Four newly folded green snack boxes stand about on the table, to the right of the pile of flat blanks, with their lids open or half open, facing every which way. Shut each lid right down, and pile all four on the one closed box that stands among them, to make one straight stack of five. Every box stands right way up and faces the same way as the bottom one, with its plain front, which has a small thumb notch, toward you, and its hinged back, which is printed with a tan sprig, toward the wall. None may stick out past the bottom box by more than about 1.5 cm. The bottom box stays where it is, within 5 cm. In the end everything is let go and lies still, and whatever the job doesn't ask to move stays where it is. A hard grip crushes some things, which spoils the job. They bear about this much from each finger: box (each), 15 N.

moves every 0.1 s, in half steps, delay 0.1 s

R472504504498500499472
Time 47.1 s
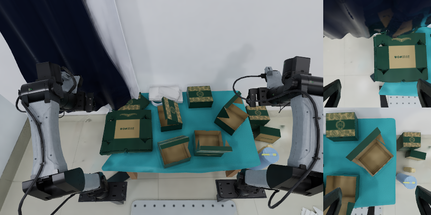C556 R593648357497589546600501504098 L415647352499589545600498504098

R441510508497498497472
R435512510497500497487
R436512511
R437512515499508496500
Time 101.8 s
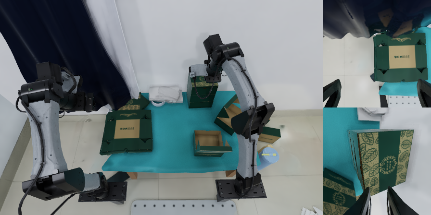C556 R550663400498593537494463593024 L415647352499589545600498504098

R498504427487502502513
R500512423485502502506
R497520416480502503500
R496518441485502502500
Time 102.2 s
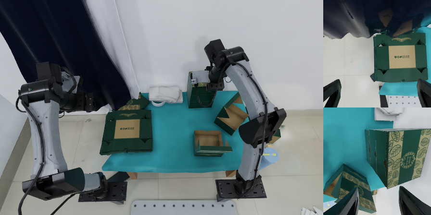C556 R550661388499595532495468595054 L415647352499589545600498504098

R495518440486504504500
R493524429482504505500
R494524413480502505500
R493516438484502506500
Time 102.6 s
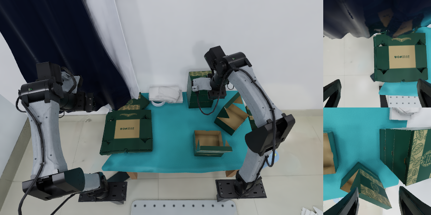C556 R551662374500597525496475597054 L415647352499589545600498504098

R493518438484502506500
R493526429482502505500
R494530413478502504500
R493520438484502504500
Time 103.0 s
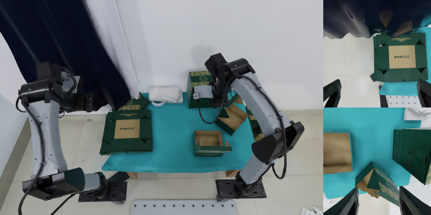C556 R551663363499598519497481598054 L415647352499589545600498504098

R493520438484504506500
R494528427482504505500
R497532412478502504500
R496524436482502503500
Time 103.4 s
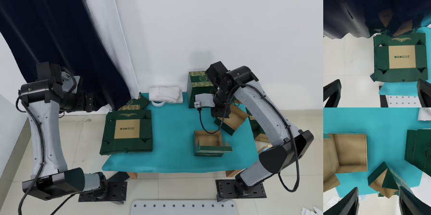C556 R551664352498599515498485599054 L415647352499589545600498504098

R495526438482504503500
R493534429479504502500
R496538413476504503500
R495528438480504505500
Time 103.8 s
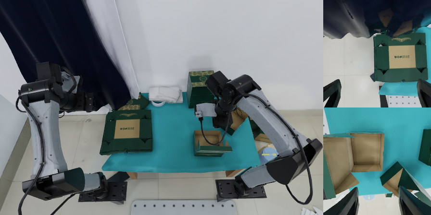C556 R551666341498600509498491600054 L415647352499589545600498504098

R495532438479504502500
R494540434477504502500
R495544430475504501500
R496536443477504502500
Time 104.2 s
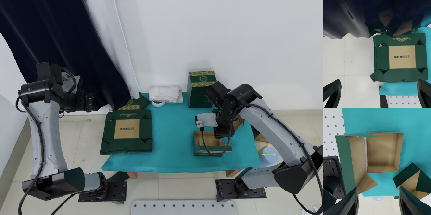C556 R552670330498600502499498600054 L415647352499589545600498504098

R496536455477504500500
R495540465476504497500
R496540470478502498500
R497536474480502498500
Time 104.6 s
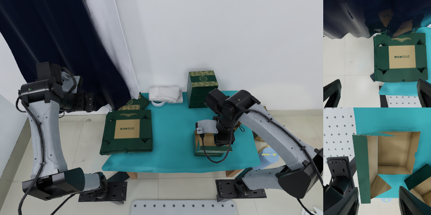C556 R552673324498600495501506600054 L415647352499589545600498504098

R497532476480500498500
R496530478482500499500
R495530480482500499500
R495530480482500497500
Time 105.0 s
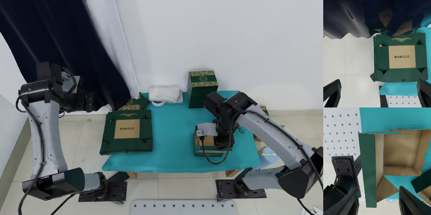C556 R553676322500599489502511599054 L415647352499589545600498504098

R495528482484500497500
R494526484486500498500
R495522488485502500500
R494518492487502500500
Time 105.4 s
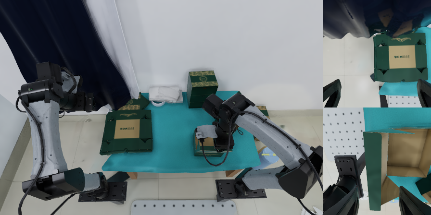C556 R553678320501599486502514599054 L415647352499589545600498504098

R494518492489500501500
R493518494490500499500
R493518494490500499500
R495514496492500500500
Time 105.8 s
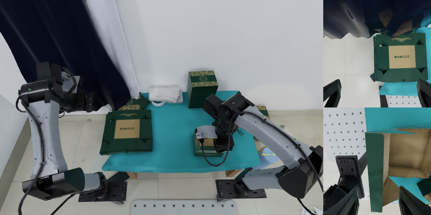C556 R553678319501599485502515599054 L415647352499589545600498504098

R497510497494500500500
R498504499
hold
hold
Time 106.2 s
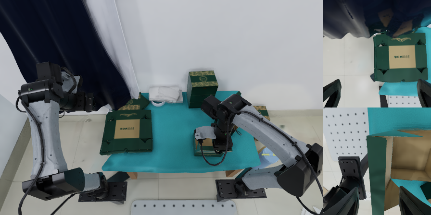C556 R552680319501598482502518598054 L415647352499589545600498504098

hold
hold
R500522500503500503500
R499542498508500507500
R502544507502500501500
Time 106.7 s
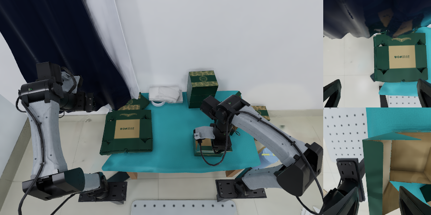C556 R552683320499598483502517598054 L415647352499589545600498504098

R505532520497500497500
R504514545
R505504562
R503492576
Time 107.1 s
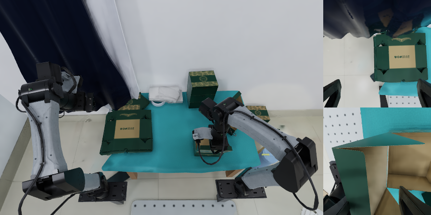C556 R552689322501598480503520598054 L415647352499589545600498504098

R501488584508496502500
R503496576508496502500
R504500572506494500500
R504498549506494500500
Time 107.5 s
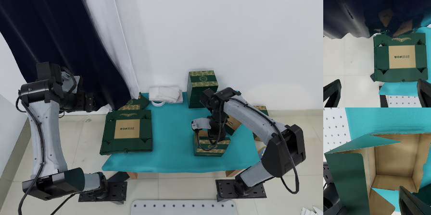C556 R552690334499598478504522598054 L415647352499589545600498504098

R504494530507494498500
R505462518509496498500
R504434516509498498500
R503420524512498501500
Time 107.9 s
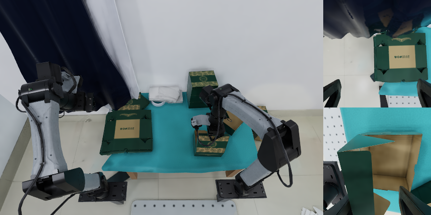C556 R552689337500598478503522598054 L415647352499589545600498504098

R505422533516498503500
R510446545518498501500
R513472554521498500500
R514512560518498497500
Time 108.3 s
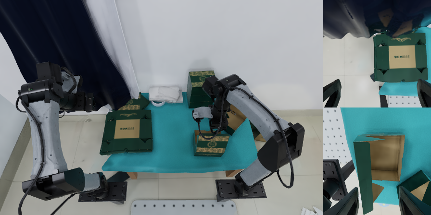C556 R551678341497599484502516599054 L415647352499589545600498504098

R512536566518498495500
R514532546510498493500
R514548525499498489475
R508558523496498491475
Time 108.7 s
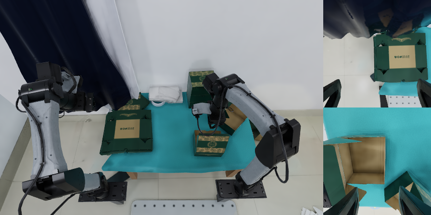C556 R551683350496600492502508600048 L415647352499589545600498504098

R504568522496498491488
R509548511496500491500
R513536506494500492500
R513532506493500494500
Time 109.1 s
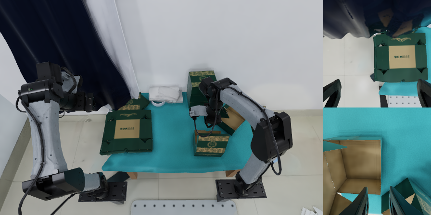C556 R550692352498599490502510599030 L415647352499589545600498504098

R514536508491500495500
R515534506491500495500
R511526505494498498500
R508522502
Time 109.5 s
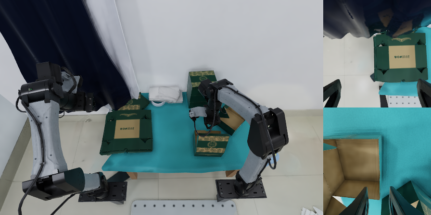C556 R551698353500599485503515599030 L415647352499589545600498504098

R508520502494498498500
R508520500494500498500
R508520502494500500500
R506516502
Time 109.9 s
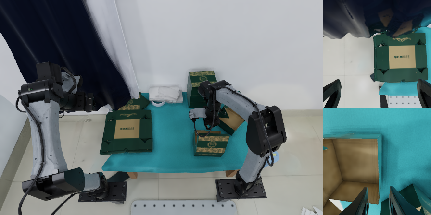C556 R552701354500599483502517599030 L415647352499589545600498504098

R504510501
R504506499
R504504501
R504504501
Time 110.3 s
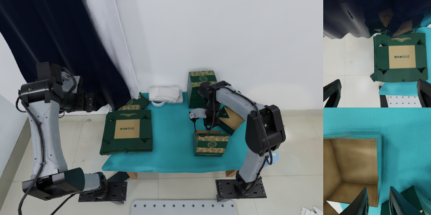C556 R552702354500598483502517598030 L415647352499589545600498504098

R504504501
R504502501
hold
hold
hold
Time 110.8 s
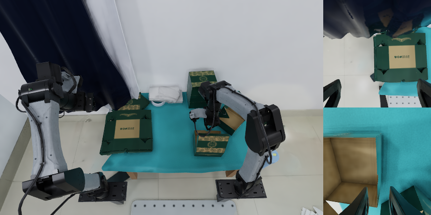C556 R553703354500598482502518598030 L415647352499589545600498504098

hold
R501516496
R502534494502500501500
R502544492515500500500
R500542492525500501500
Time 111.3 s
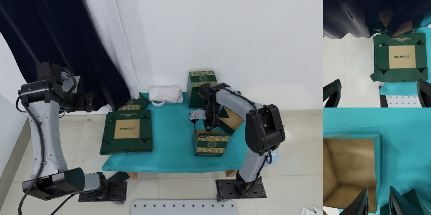C556 R552707354499599484502516599030 L415647352499589545600498504098

R501526490530502498500
R501510496534502497500
R501498498524502497476
R503490497514504496476
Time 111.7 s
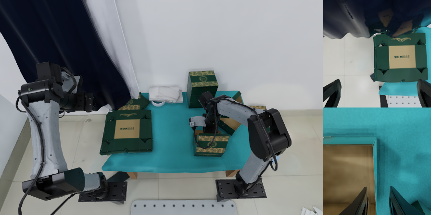C556 R553715353497600496501504600022 L415647352499589545600498504098

R501486502509504496491
R498484506509504496500
R498484506509502496500
R498484506509502496500
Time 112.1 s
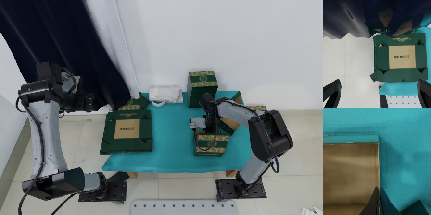C556 R553716352498600497502503600002 L415647352499589545600498504098

R499452504506516500500
R499424504502530501500
R494410515507542506500
R486410533516548511500
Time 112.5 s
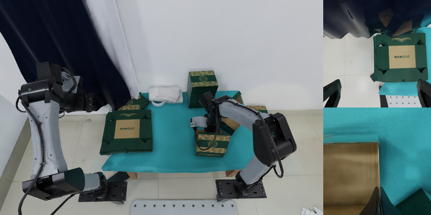C556 R554711350501600497507503600002 L415647352499589545600498504098

R488428528510552509500
R489442524502554507500
R488452526498556506500
R487460530494556505500
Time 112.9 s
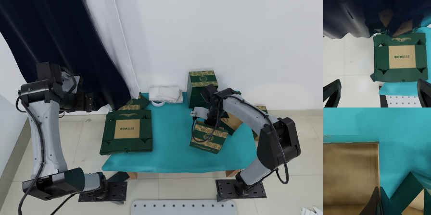C556 R553698354498600502533498594002 L415647352499589545600498504098

R487456532496558505500
R486452533498558508500
R484444535500558508500
R483444537499558510500
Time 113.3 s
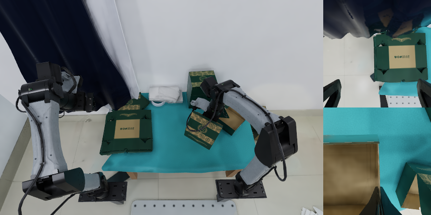C556 R551691356498600502555499584002 L415647352499589545600498504098

R485448537499558510500
R486448535499558510500
R487448538500558513500
R487448538500558513500
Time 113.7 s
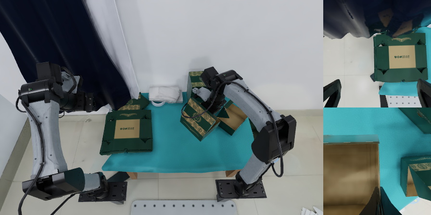C556 R549680361496600506577500564002 L415647352499589545600498504098

R489452536500558513500
R489454536500558513500
R491456537500558515500
R491458537500560515500
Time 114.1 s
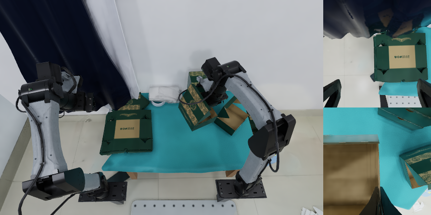C556 R548671365493599510591502541002 L415647352499589545600498504098

R493462538500558515500
R494466536500558515500
R496472534500558515500
R497476532500558515500
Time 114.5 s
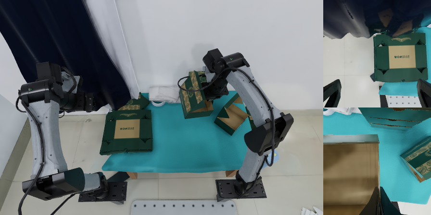C556 R546664370491598515599507514002 L415647352499589545600498504098

R499488525499542510500
R501498517498526506500
R502504513497514503500
R502504513498508501500
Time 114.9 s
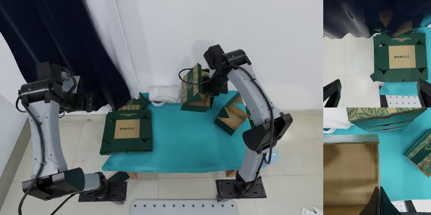C556 R546661372489598518599512496002 L415647352499589545600498504098

R502504513498506501500
R503504511
R502504509
R501502504
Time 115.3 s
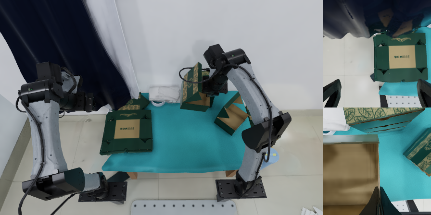C556 R546661373490598517599512493002 L415647352499589545600498504098

hold
hold
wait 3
R500498506499516502500
R502496515501532504500
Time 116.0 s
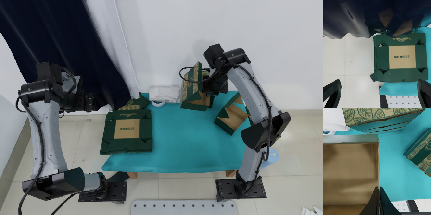C556 R546661373489598517599512492002 L415647352499589545600498504098

R502496521501546504500
R506498523501554504500
R506498523502558507500
R510496522503560505500
